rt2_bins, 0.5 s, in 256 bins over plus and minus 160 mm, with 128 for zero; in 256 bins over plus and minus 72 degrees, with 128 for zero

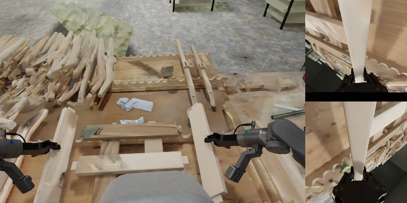R 452 -217 154, 51 53 -68, 1 79 62, 21. L 439 364 158, 53 -45 -72, -3 84 -54, 21. Camera -45 20 790, 76 -3 -65, -4 -100 0

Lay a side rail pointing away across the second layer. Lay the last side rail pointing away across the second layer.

0 165 228 134 176 128 131 255 169 48 125 74 128 123 255
